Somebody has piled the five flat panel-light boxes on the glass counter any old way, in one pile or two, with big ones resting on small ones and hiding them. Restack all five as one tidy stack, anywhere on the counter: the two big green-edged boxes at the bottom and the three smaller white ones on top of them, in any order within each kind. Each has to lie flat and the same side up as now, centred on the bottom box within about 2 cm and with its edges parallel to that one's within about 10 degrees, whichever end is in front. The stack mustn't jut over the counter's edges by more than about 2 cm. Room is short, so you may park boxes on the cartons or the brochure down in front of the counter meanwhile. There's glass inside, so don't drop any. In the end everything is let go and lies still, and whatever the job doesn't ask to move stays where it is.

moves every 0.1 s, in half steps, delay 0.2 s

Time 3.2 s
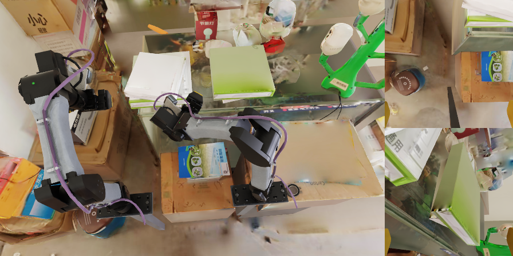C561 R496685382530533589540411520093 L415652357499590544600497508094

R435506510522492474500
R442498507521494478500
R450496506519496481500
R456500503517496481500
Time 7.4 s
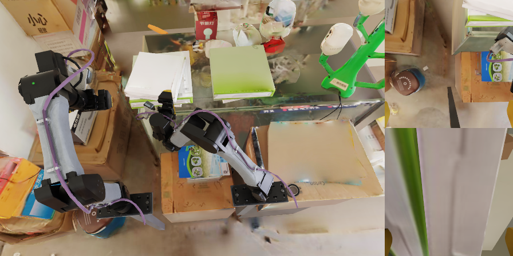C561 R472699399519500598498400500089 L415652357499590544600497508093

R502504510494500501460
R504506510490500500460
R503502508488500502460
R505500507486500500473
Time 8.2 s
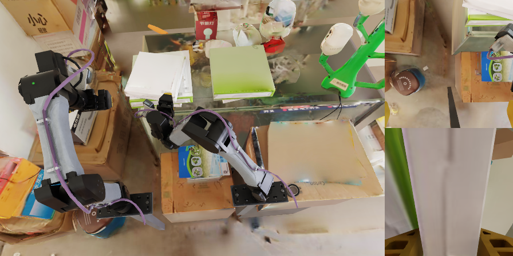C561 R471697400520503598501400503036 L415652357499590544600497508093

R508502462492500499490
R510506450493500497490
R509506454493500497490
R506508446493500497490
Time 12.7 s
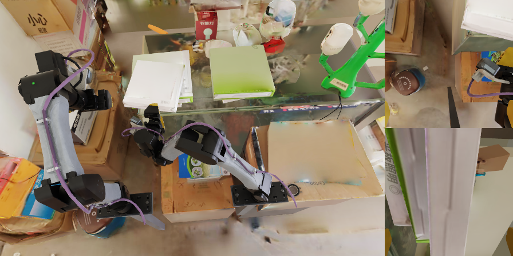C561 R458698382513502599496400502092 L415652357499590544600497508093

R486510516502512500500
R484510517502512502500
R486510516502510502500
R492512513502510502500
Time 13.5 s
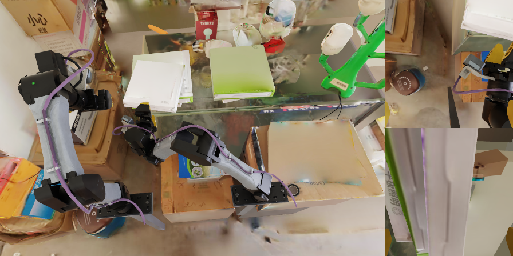C561 R450697383512501599497400502092 L415652357499590544600497508093

R504514514503512504500
R508514513502512502500
R510514513503512504500
R510512513503512504500
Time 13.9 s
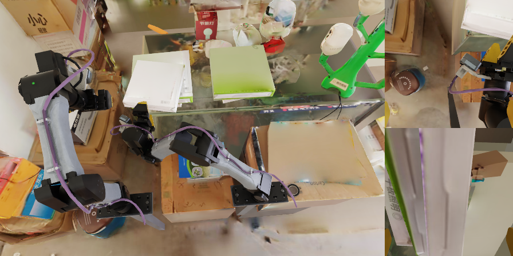C561 R448697383512501599497400502092 L415652357499590544600497508093

R510512513503512504500
R510510511502510502500
R512504510503508504500
R507494507503504506500
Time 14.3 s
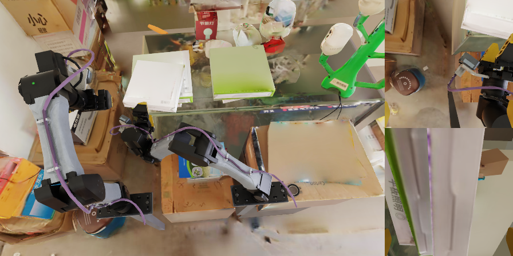C561 R448699384514501599496400502092 L415652357499590544600497508093

R503490506503502506500
R501492506
R501496506
R503500504
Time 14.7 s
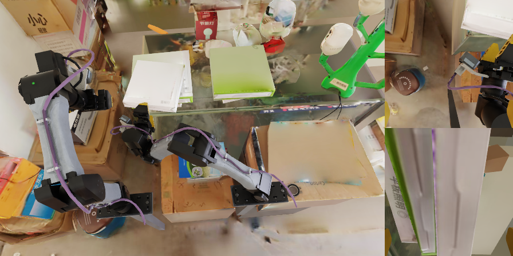C561 R448699384516500599498400501092 L415652357499590544600497508093

hold
hold
R500504498
R500504498
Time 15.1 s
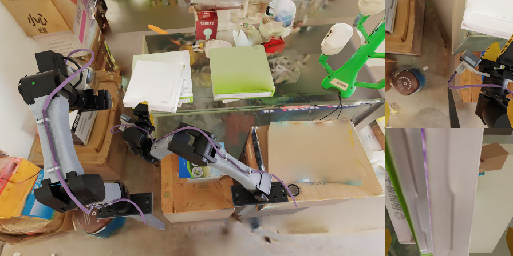C561 R449698384516500599499400500092 L415652357499590544600497508093

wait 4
R500504498
R500504512500496498500
R502506526500494498500
R506506539
R508506547
R506506548
R499504545
R493496530500496500500
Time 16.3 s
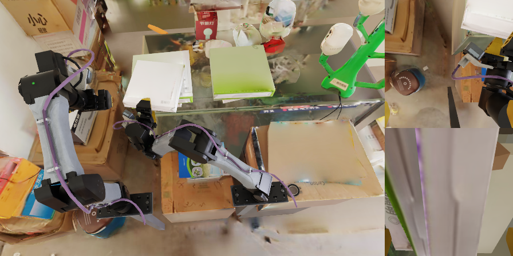C561 R451699390517500599498400501092 L415652357499590544600497508093

R489490518
R487486508500496502494
R486486504500496500494
R486486504500496500494
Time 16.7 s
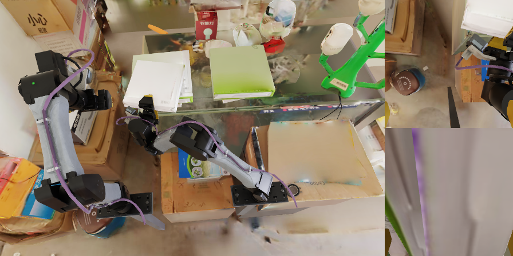C561 R452700394517500598498400501091 L415652357499590544600497508093

R486484504
R486484504500496500460
R486484504500496500460
R486484504500496500460
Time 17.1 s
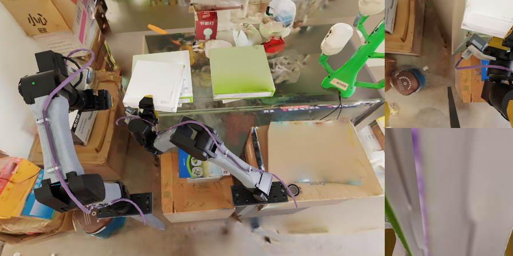C561 R452700394517500598498400501075 L415652357499590544600497508093

R488490502500496498460
R490496502499496494464
R492494501499496494465
R492472501503496493465
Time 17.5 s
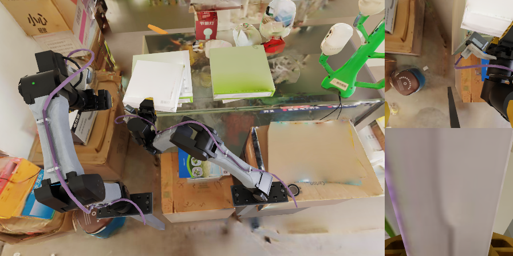C561 R452698394518500598500400500036 L415652357499590544600497508093

R492450501505496495465
R492450501505496495490
R492452501506496497490
R492456501506496499490
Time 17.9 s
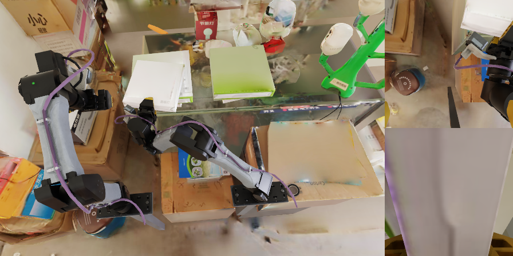C561 R452698394518499598499400500035 L415652357499590544600497508093

R492456501506496501490
R494458501505496503490
R494458501505496503490
R494460501505496505490
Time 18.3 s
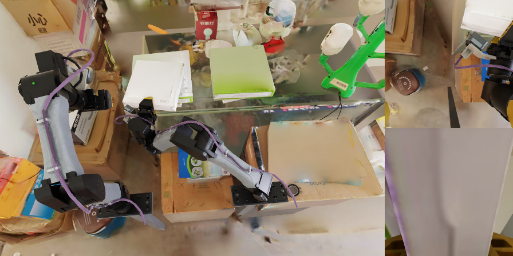C561 R452697394517499598496400499035 L415652357499590544600497508093

R494462501505496505490
R496464499505498507490
R498466500504498510490
R500468500504500510490
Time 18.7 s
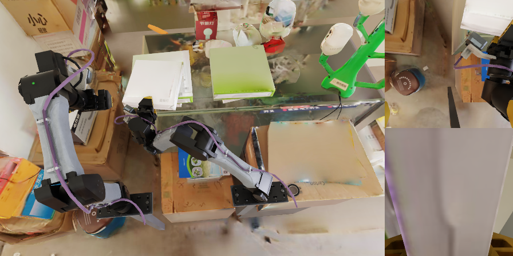C561 R451696395516498599493400499035 L415652357499590544600497508093

R500470500504500512490
R502472498504502514490
R504474499504502514490
R506474499504504514490
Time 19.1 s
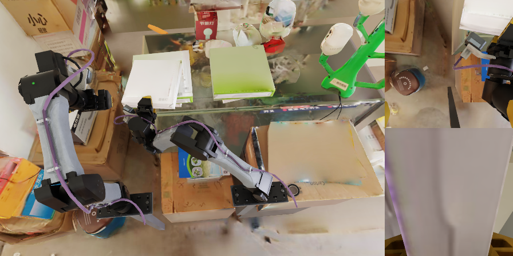C561 R450695395515498599491400499035 L415652357499590544600497508093

R506478499504504514490
R504484499504502514490
R504492499504504512490
R504498499504504510490
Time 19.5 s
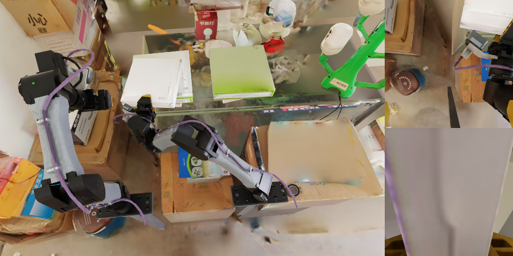C561 R450693395514498599492400499035 L415652357499590544600497508093

R504498499501502508490
R504500501501502506490
hold
hold
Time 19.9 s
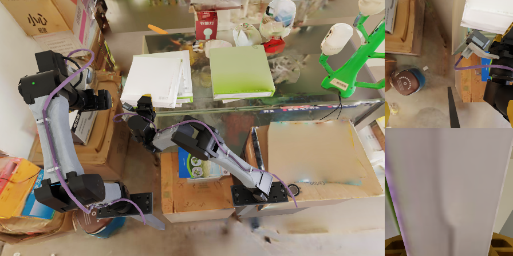C561 R451692395516497599496400498035 L415652357499590544600497508093

hold
hold
R518494501502498502490
R537486504503494504490
R563482504503492504490
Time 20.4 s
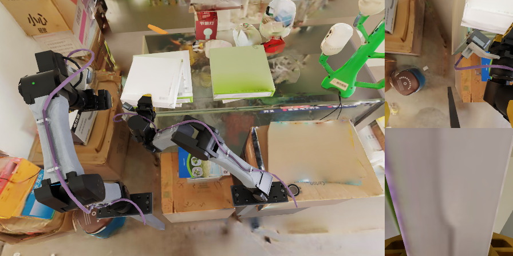C561 R451692395516497599497400498035 L415652357499590544600497508093

R581476511503490504490
R569474513503490506490
R567478514503490508490
R564486508501486506490
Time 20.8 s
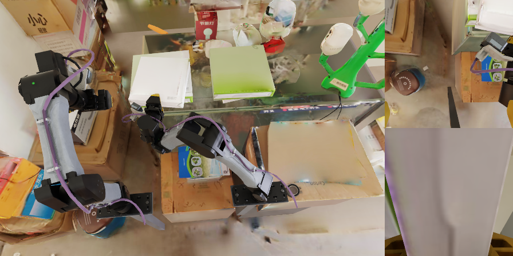C561 R462691395515498599496400498035 L415652357499590544600497508093

R561496504500484502490
R567498503500484502490
R572498509501484504490
R574496506501484504490
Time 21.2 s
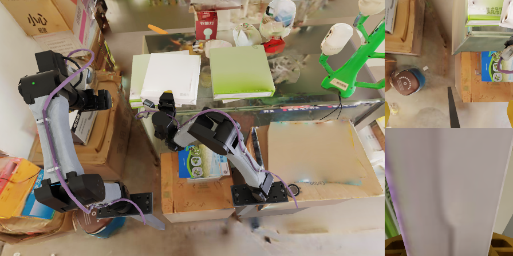C561 R474688396513498599497400499035 L415652357499590544600497508093

R576492508503486504490
R576490506503484506490
R574488504503484508490
R576488504503484508490
